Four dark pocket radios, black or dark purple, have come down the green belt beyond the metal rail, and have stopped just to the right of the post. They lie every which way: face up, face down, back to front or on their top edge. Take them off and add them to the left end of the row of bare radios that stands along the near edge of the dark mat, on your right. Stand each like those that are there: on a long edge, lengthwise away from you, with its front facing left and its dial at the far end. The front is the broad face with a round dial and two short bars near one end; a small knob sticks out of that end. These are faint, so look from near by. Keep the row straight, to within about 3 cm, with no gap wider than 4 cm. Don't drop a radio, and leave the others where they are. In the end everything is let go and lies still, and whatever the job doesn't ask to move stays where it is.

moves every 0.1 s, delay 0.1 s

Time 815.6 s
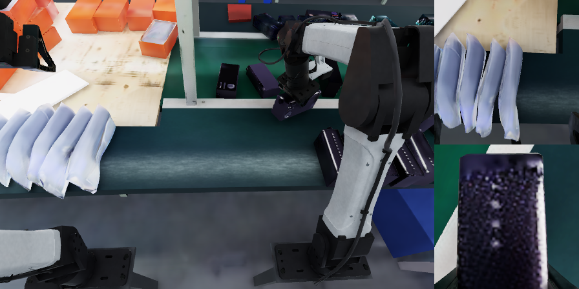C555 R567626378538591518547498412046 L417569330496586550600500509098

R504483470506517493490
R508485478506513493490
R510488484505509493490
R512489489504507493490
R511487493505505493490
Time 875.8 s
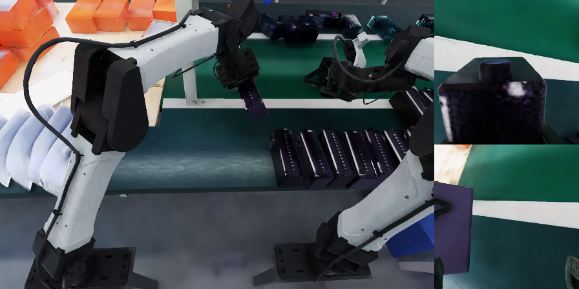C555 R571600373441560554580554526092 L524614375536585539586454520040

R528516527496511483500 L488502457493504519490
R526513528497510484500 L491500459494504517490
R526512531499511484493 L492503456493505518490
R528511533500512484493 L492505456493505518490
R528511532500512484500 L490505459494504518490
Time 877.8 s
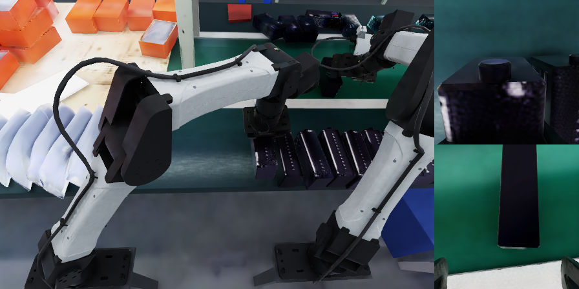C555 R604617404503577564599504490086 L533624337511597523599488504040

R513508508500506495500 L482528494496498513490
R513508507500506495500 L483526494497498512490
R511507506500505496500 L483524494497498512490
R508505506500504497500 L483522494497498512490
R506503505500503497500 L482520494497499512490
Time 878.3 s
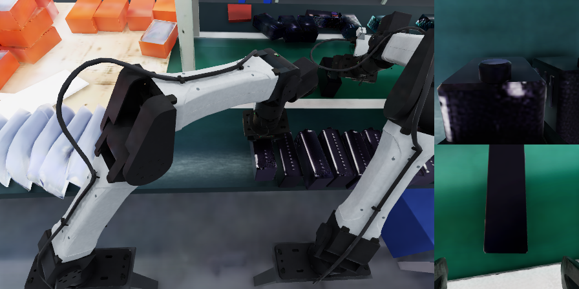C555 R607618405506577564599502488086 L533626337510597522599489505040

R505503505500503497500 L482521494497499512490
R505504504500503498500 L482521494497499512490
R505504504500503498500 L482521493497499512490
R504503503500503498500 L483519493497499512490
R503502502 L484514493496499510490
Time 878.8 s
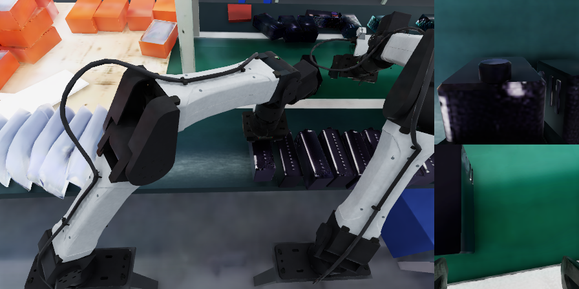C555 R608619406509577563599500486086 L532630337505597522600494505040

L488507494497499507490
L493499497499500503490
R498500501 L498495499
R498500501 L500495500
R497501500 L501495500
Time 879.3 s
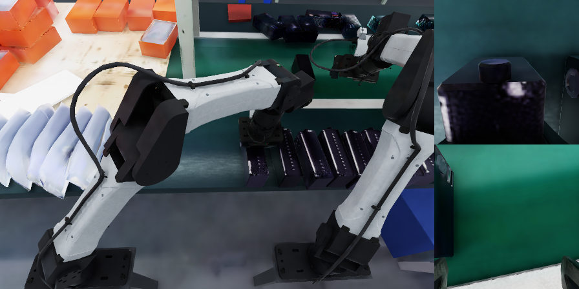C555 R609619406511576564599499484086 L529632335499598520600500506040

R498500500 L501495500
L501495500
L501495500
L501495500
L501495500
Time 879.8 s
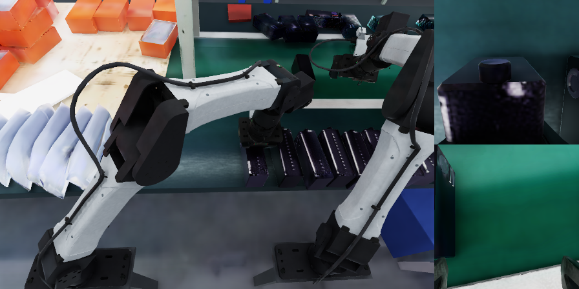C555 R608619406511576564599499485086 L528633335498598519600501506040

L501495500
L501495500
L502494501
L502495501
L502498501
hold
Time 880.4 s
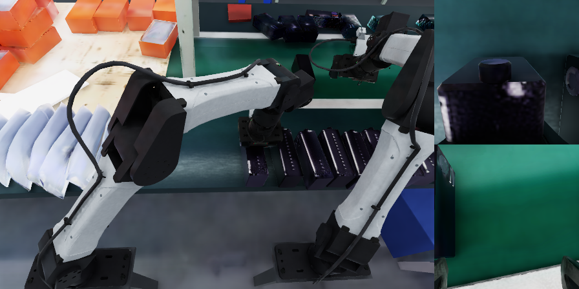C555 R608619406511576564599499485086 L528632335499598520600500506040

hold
L511503501
L520507502
L520512502
L512526499498499503490
L499534497495498506490
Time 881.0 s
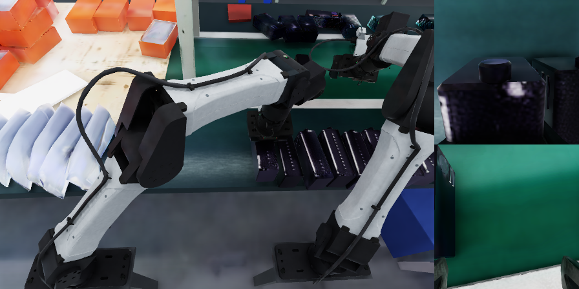C555 R608619406511576564599499485086 L535628336505597524600494504040

L496532499496498506490
L497525500497498504518
L497520501497498503518
L497520501497498503516
L497520501497498503500
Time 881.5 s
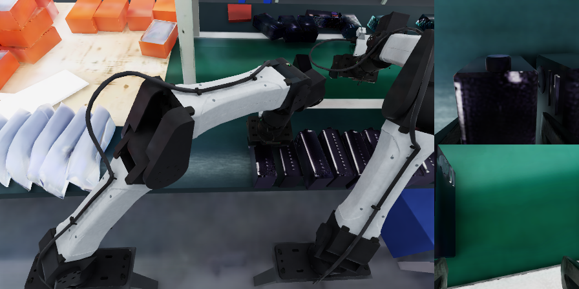C555 R608619406511576564599499485086 L535631335502598522600497504056

L498520500498498503500
L498519500498499503500
R490496499500498502500 L498504498502499503500
R481491498501496503500 L498487496507499503500
R472488499500495504500 L498470496512499502500
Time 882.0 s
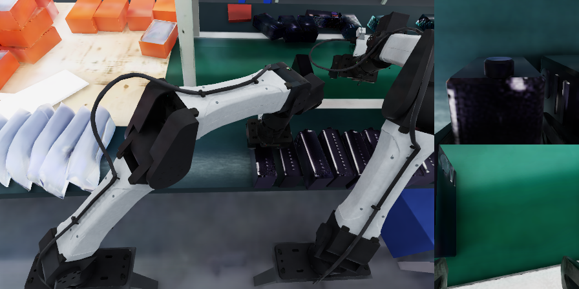C555 R607619406509577563599500486086 L534633336500597522600499506056

R466484499500494505500 L497457494515500502500
R464483499500495504500 L494444495516500500500
R468481501500497503500 L490437498517499499500
R477481501 L487446501514498500500
R481484503500500500500 L479465505505498501500
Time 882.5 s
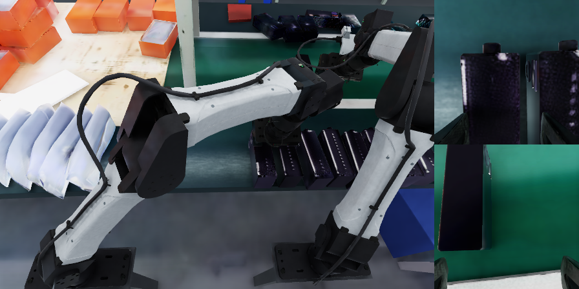C555 R594620407500579561600505493086 L536620334501593538600497505056

R485484505500501498500 L474481507497498503500
R487484507501501497500 L473488508492499502500
R491488506500501497500 L476487508492499501500
R493494505499502497500 L482487503492501500500
R496497504499503497500 L487488497492503499500
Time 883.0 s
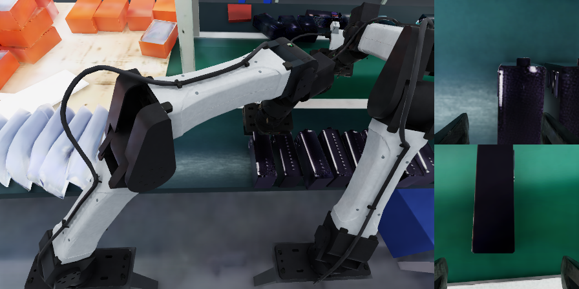C555 R587617409500580560600504495086 L528617337497595532600500509056

R497502504498503497500 L490491493492504500500
R496505504497503497500 L491491492492504500500
R496506505497503497500 L489490495493503499500
R496507505497502497500 L488491497493502499500
R497508503497502497500 L489493497493502500500
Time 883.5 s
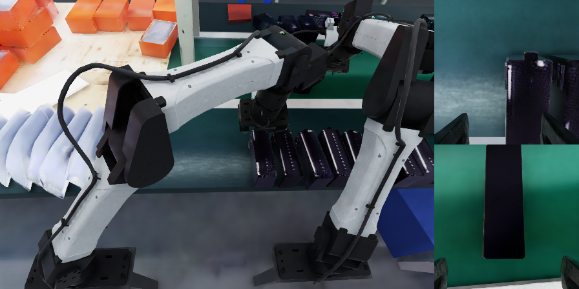C555 R584616411502581559600502495086 L527616336499597525600499507056

R500507502498502498500 L491492496495502500500
R502505501498503498500 L495492497497502500500
R504503501499503498500 L496495496498502500500
R503503501 L496495497
R503503501 L496496498
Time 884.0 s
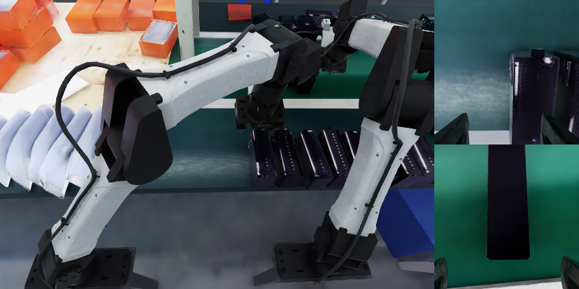C555 R584617411503581558600501494086 L526615335500598521600499507056

R502503502 L496496498
R502503502 L496496499
R501503501 L496496500
L497496500
L498496500
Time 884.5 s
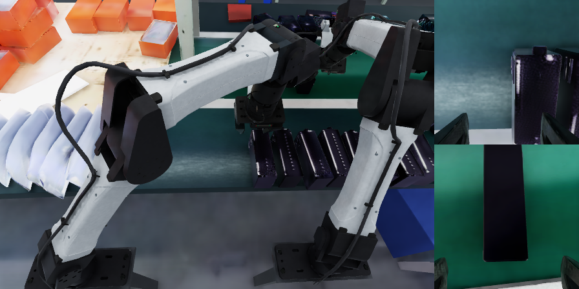C555 R584618411505582557600499493086 L525615335499598520600500505056

L499495499
L500495499
L500497499
hold
hold
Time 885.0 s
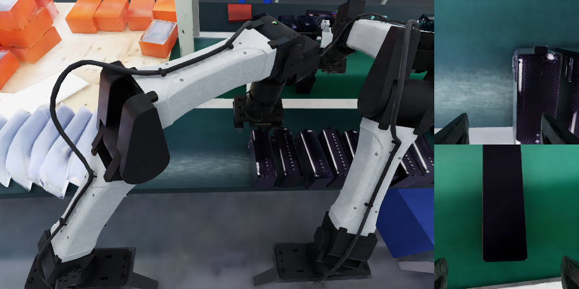C555 R584618411505582557600499492086 L524614335500598520600499505056

hold
hold
R500511510
R500523519500499500500
R501523520
R501528521
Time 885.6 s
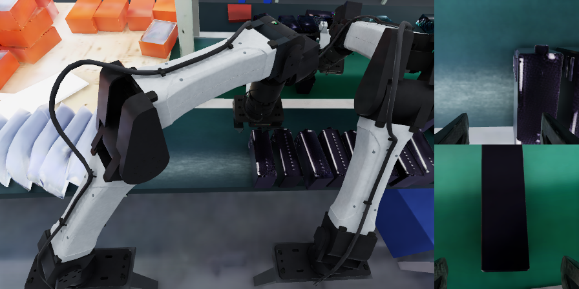C555 R584624415505583556600499493086 L524614335500598520600499505056

R502525524
R502517524504499500500
R501515521503499500500
R501514517
R501508516503500500500
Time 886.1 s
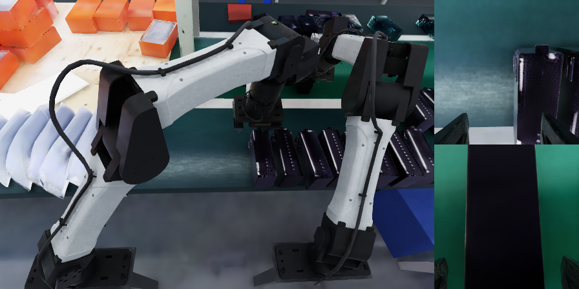C555 R585634421504583556600499493086 L524614335500598520600499505056

R501505512
R500502507
R500498506
R500498504502500500460
R500498504502500500460
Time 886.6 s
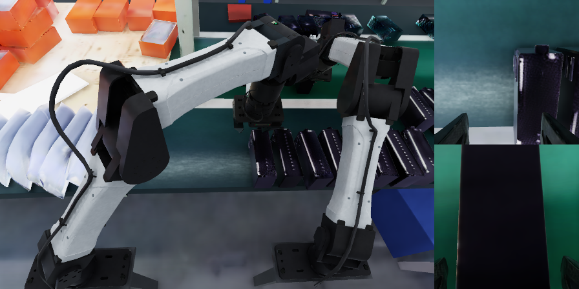C555 R585636423504583556600500493067 L524614335500598520600499505056

R500498504502500500460
R500498504502499500460
R500498503502499500460
R500498503502500500460
R500484505 L504496502499498493500
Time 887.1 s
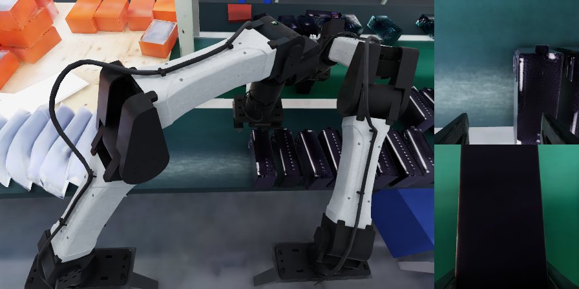C555 R585636423505583556600499493048 L524614335500598520600499505056

R500469506 L509492504499495486500
R500468506 L510490504499495485500
R498457503503501502490 L514482508501493480500
R496451499503502505490 L517478510502492476500
R495457496502502505490 L516482509501494479500
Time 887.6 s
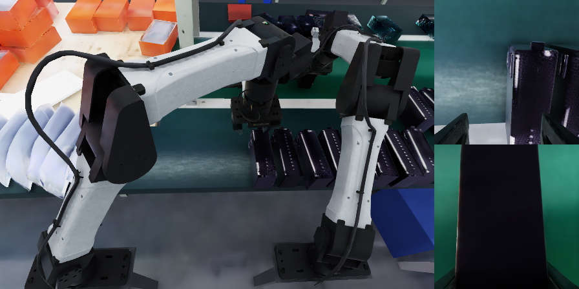C555 R585630425504583556600501492048 L525613334511598518599487511056

R490452492505505511490 L518479511501493476505
R486448488508507516490 L520478512501493473505
R480442482509509521490 L519477511500493471506
R478434483513510523490 L521471513501493468500
R477431486515511524490 L523468516502493467506
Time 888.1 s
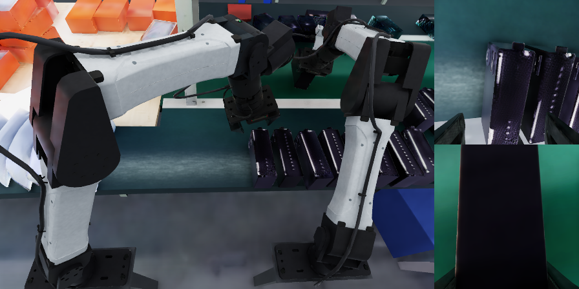C555 R580625418494584554597518483048 L527609335533593517591464521063

R477433485516511525490 L522467517503493466505
R475439483515510526490 L521467518503494466506
R473443480514509527490 L520467519503495465500
R472445477513508527490 L519465521504496465506
R470444476513507527490 L517463522505496464505
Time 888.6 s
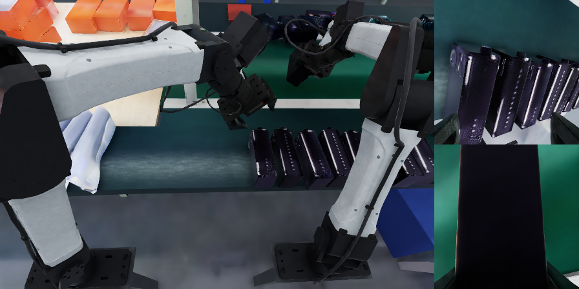C555 R571615408479576562583548470048 L529605338559578521572438530072

R478448485513504520490 L516466519505498472500
R476449484513503519490 L514465519506499472500
R474451481512502520490 L512463519507499471500
R477457479510501517490 L508468516506499475500
R474456477510500518490 L504467518506499475506
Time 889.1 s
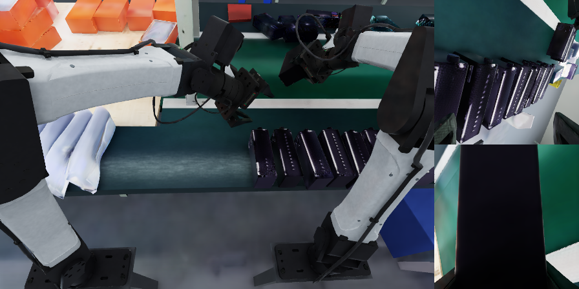C555 R564609398466567566566567465048 L530602343575561525552422535075

R473454476511500519490 L504464519507500473506
R474458474511500518490 L502466517507500475500
R472457472510498519490 L499466517508500475500
R472457471511497519490 L498465516509501475500
R472458471510497518490 L496465514509501475500
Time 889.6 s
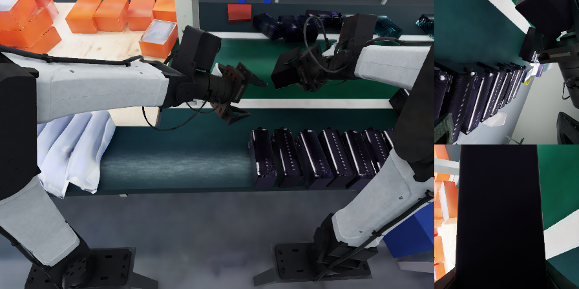C555 R555604387454557568548580465048 L528600348585543529532413536080

R471459468510496518490 L493466514510502476500
R470459467510495518490 L492466513510502477500
R469461464510494519490 L491468512511502478500
R478465475509495514490 L495472508510503483500
R477465474510494513490 L494476506509503484500
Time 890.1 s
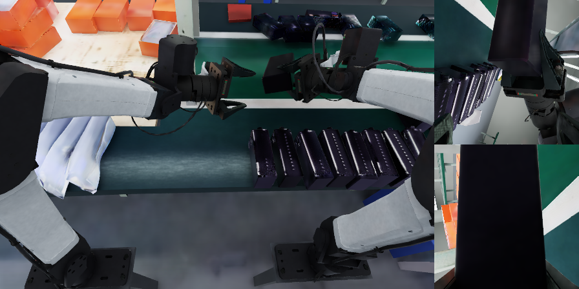C555 R546599374442546567531589466048 L523595353591524533512407534080

R476465472510493513490 L491481505509504484500
R473467464509492514490 L487487505508503485500
R477468470509492512490 L489490505507503487500
R481469475510492510490 L491489503507503489500
R484472478509493508490 L493488501508504490500
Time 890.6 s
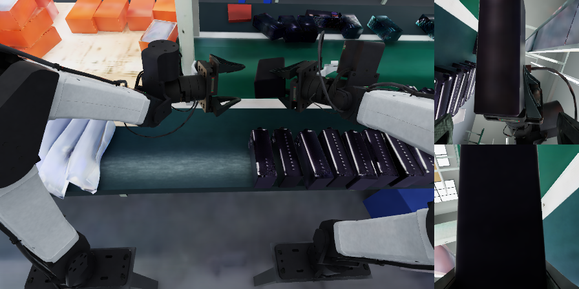C555 R538594365433536565519593468048 L519593355594511533500405531080

R485474478509493507490 L492490500507503491500
R485475479509493506490 L492493501507503492500
R488476481509494505490 L493494500506503493500
R490479484509495504490 L495494500506503494500
R491480485509495504490 L496494500506503494500
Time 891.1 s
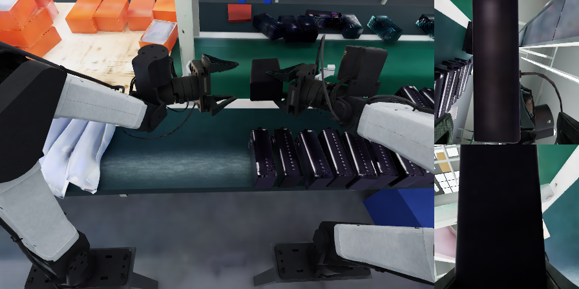C555 R534592359427530562513594470048 L516592354594504533494404529080

R492480486509495503490 L496495500506502495500
R492481486508495503490 L496497501505502495500
R492480486509496503490 L495497501505502496500
R493481488509496502490 L496497501505502496500
R495483490508497502490 L497497500505502497500
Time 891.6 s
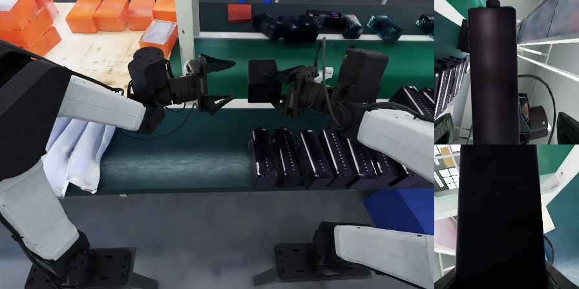C555 R532591356425527560510595470048 L514591355595500532491404527080

R497483493508497501490 L499498500505502497500
R498484493508498500490 L499498500504502498500
R497484493509497500490 L499499501504501498500
R498484493509498500490 L499499501504501498500
R498486495508498500490 L499499501503501499500
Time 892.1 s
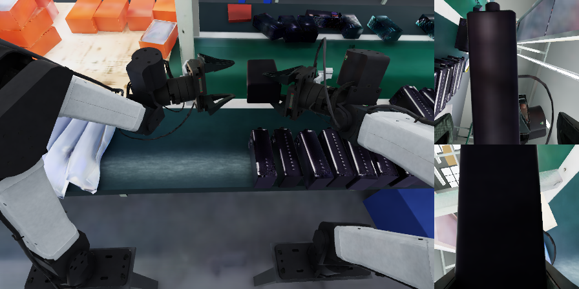C555 R532589355424525560510596473048 L514591354595498531490404526080

R499491497505498500490 L499498500503501499500
R499497499 L500497500
L500498500
hold
hold
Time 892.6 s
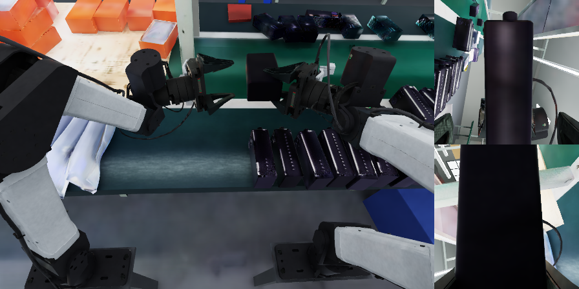C555 R531586354423522559510597477048 L514590354595497530489403524080

R501502501
R501502501
R501502501
R501502501
hold
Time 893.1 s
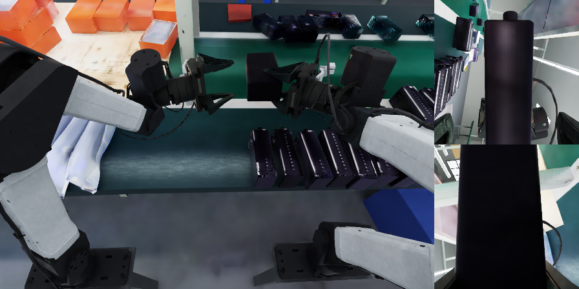C555 R531586354423522559510597478048 L514590354595496530489403524080

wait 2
L513499505
L524498508
L531496510
L525495507
L521495506
L517496507
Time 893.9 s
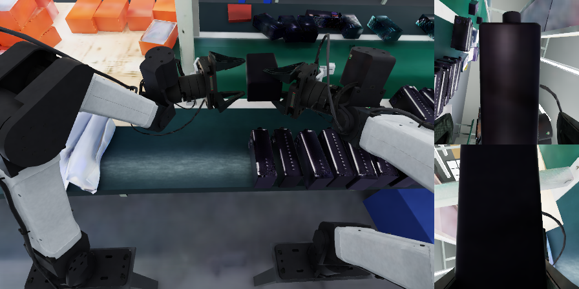C555 R531586354423522559510597478048 L521590356596496529489403524080

L518496508
L518497506
L517497504501499500500
L515497504
L513497505
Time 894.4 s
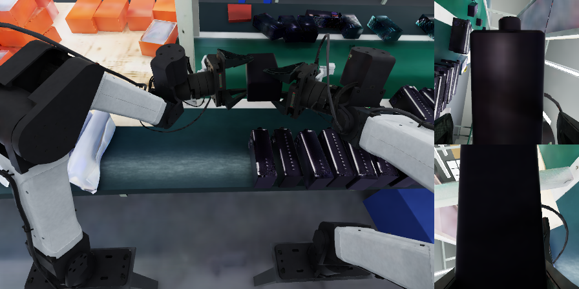C555 R531586354423522559510597477048 L526590359595496530489403523080

L513495505
L513495504
L511496502
L508497501
L506498501500499500495
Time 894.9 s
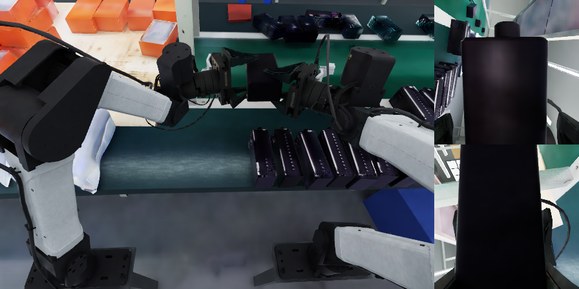C555 R531586354423522559510597477048 L528590360595496530489403523080

L506497501500499500495
L506497501
L506497500
L505497500
L503498500
